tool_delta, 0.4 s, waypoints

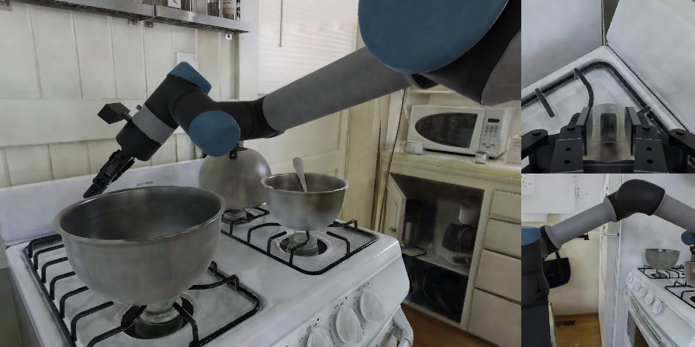R -322 183 621, -67 73 -9, -14 -1 99, 27. Camera 315, 0 23 97, 100 0 0

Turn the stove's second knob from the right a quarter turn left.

R436453369528527486500
